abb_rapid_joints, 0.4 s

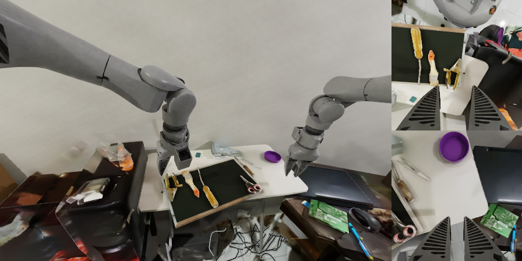R joints 60 -47 -135 -58 142 -65 -22, 574 -416 92, 10 -2 -99, -15 -99 0, 30. L joints -75 33 128 -120 -6 16 -66, 507 116 182, 28 15 -95, -45 89 1, 72. Base. Camera 44 27 616, 87 -1 -49, -1 -100 1
T_ROB_R: MoveAbsJ [59.9,-46.9,-135.5,-57.9,141.9,-64.8,-22.2], vmax, fine, tool0;
T_ROB_R: g_MoveTo 30.3;
T_ROB_L: MoveAbsJ [-74.8,32.6,127.7,-119.7,-6.4,16.4,-66.0], vmax, fine, tool0;
T_ROB_L: g_MoveTo 72.0;
Set_base [0.0,0.0,0.0];

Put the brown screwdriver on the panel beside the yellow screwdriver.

T_ROB_R: g_MoveTo 30.7;
T_ROB_L: g_MoveTo 74.7;
Set_base [-3.4,-13.2,2.2];
